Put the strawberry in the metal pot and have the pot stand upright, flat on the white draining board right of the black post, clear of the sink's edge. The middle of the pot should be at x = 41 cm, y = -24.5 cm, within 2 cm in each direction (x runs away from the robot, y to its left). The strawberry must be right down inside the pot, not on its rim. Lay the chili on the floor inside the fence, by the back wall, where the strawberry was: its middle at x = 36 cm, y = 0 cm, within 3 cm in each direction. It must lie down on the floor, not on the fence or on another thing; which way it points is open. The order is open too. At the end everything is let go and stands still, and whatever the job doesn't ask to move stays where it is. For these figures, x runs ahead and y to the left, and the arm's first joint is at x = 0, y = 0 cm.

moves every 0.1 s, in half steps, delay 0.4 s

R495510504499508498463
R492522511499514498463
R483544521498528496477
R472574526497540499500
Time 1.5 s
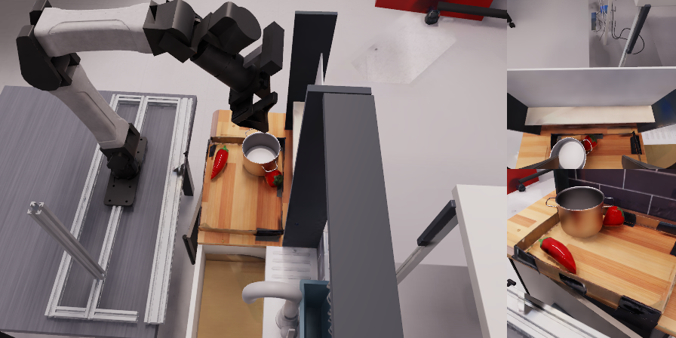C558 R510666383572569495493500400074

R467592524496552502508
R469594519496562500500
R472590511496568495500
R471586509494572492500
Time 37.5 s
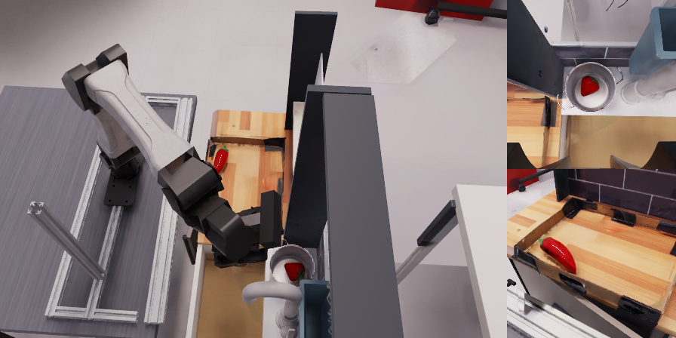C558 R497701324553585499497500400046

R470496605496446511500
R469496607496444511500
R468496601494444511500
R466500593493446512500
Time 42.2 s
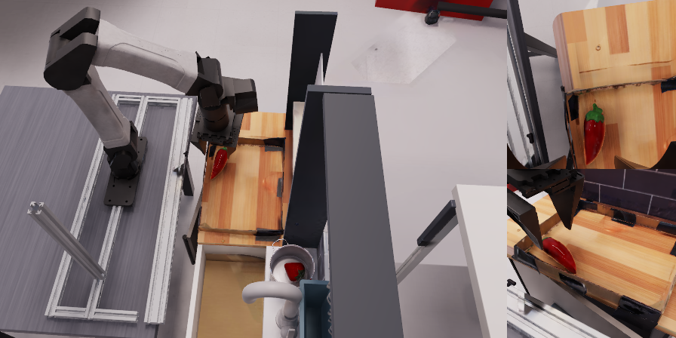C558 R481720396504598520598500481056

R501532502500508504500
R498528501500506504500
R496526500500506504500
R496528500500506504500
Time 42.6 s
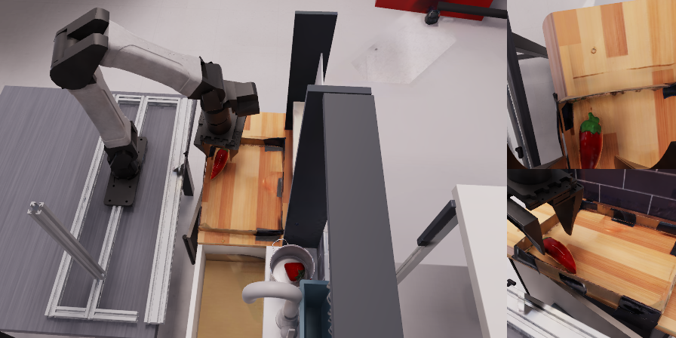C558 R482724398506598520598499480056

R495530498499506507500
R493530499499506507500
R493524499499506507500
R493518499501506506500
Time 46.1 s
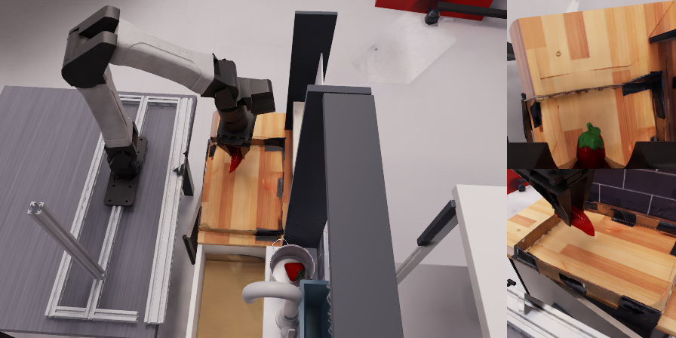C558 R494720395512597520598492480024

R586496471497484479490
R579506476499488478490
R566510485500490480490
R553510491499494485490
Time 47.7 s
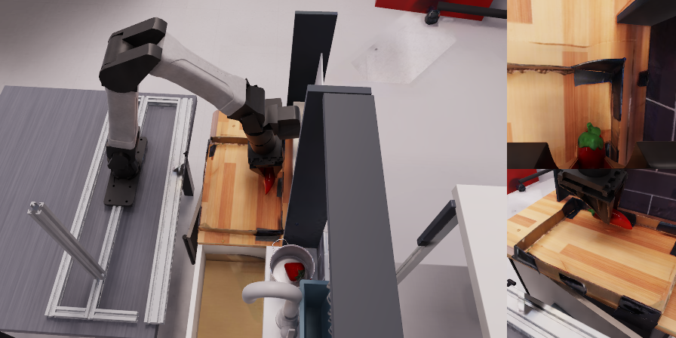C558 R513729387520596519598481496024

R505504496
R505504496
R503504496
hold
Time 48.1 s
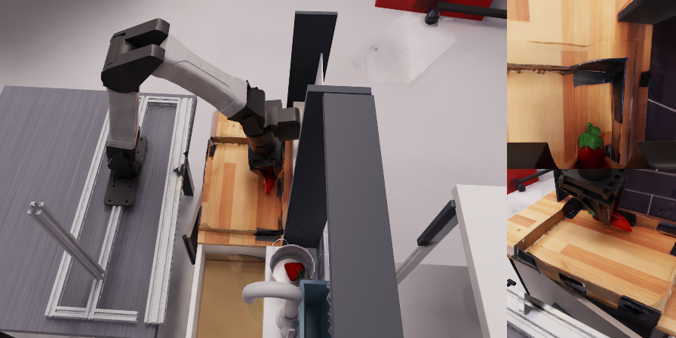C558 R514730387520596519598480496024

hold
hold
hold
hold
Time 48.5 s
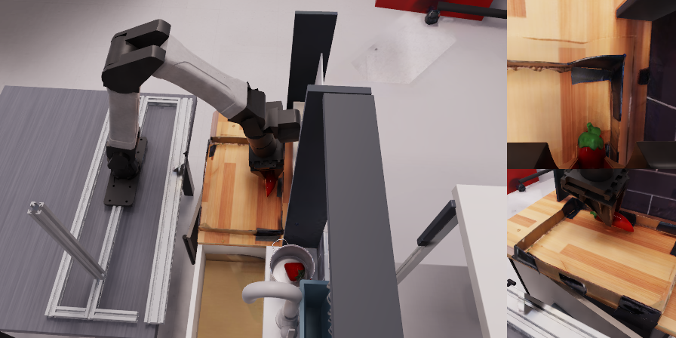C558 R514730386521596519598480496024

R499500503503500501520
R501500502501500502520
R501500502500500500519
hold
R501496502
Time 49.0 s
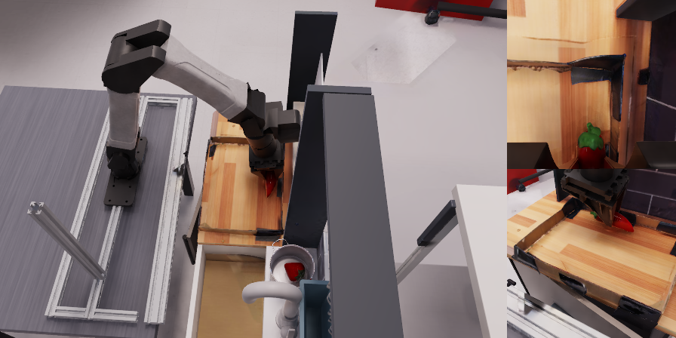C558 R514730386521596519598480496024

R503496501
R503496501
R501496502
R502496499
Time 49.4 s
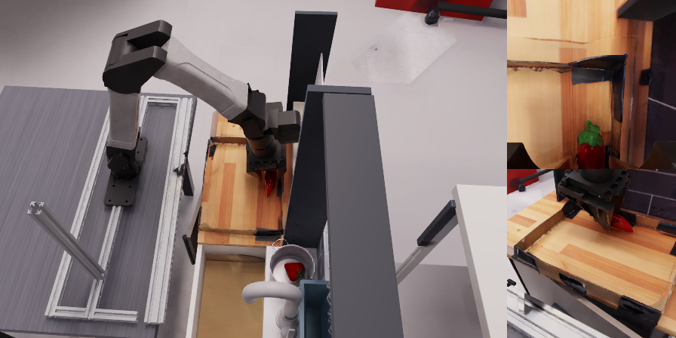C558 R514731386520596520598480496044

R500482500
R500468500
R497452499
R495436498
R482408500
R468388502
R439376502
R418376503
R411392504
R413412503501502506500
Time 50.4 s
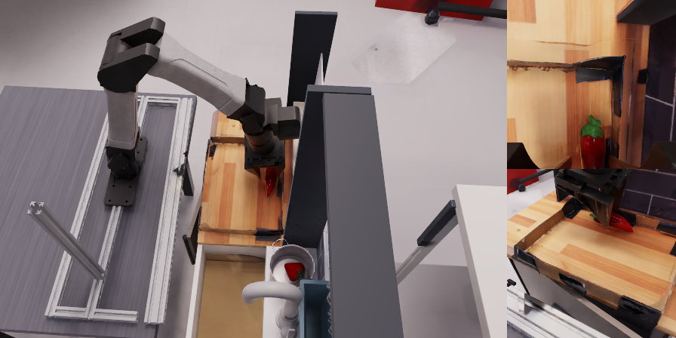C558 R513727386519596520598481496044

R435448502500502509500
R457470502500502509500
R476480500501502506500
R487480500
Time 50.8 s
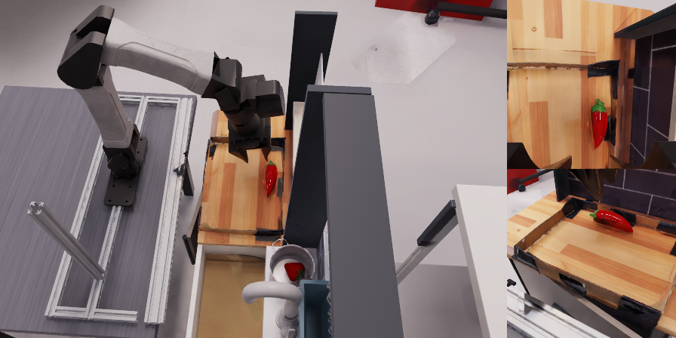C558 R505709386525595519597476496044

R491480500
R494480501
R496480502
R498484501
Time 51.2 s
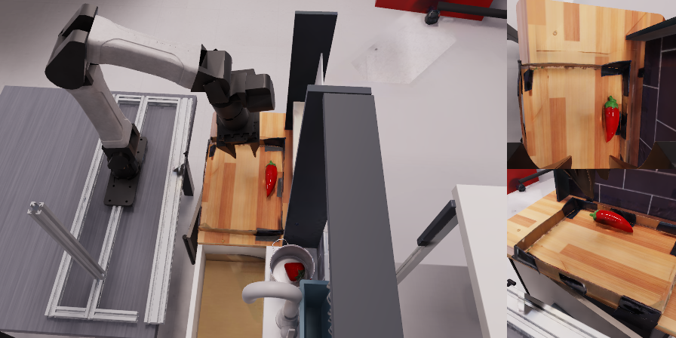C558 R498705387521596519598479496044

R498488501
R498496501
hold
hold
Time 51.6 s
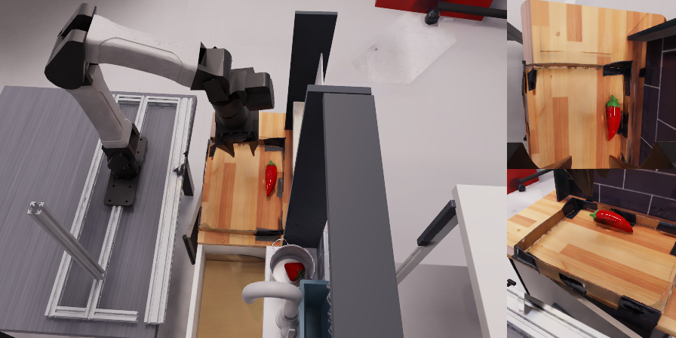C558 R497704387520596520598480496044

hold
hold
hold
hold
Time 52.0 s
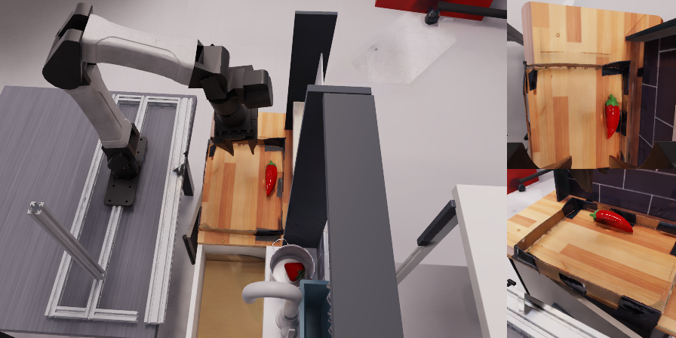C558 R497702387521596519598480495044

hold
hold
hold
hold
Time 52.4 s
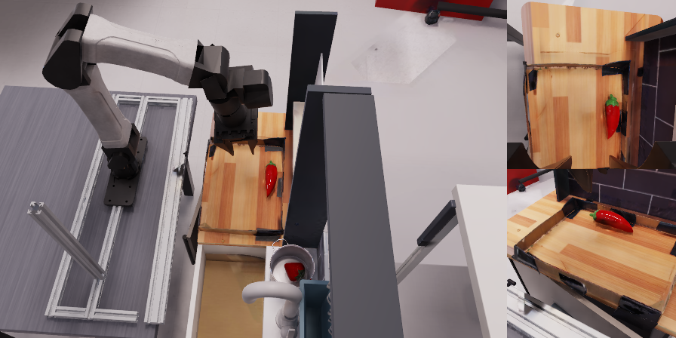C558 R497702387521596519598480495044

hold
hold
hold
hold
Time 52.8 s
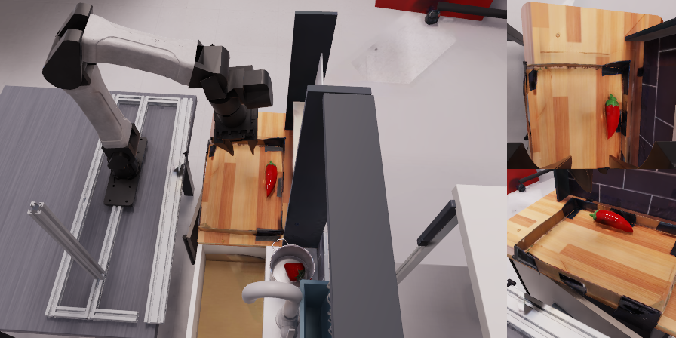C558 R497702387521596519598480495044

done
